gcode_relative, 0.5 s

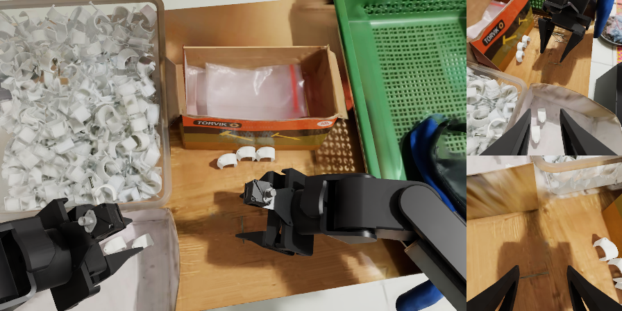R 487 -38 41, 13 69 -72, 98 -20 -2, 53. L 456 116 136, 24 -71 -67, -95 -32 0, 32. Camera 373 56 709, 29 -12 -95, -10 -99 9

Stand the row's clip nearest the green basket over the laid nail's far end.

T1 G91 G1 X12.7 Y-11.2 Z3.7 A1.3 B-1.2 C-20.5 S46.0
T2 G91 G1 X0.0 Y0.0 Z0.0 A0.0 B0.0 C0.0 S32.9
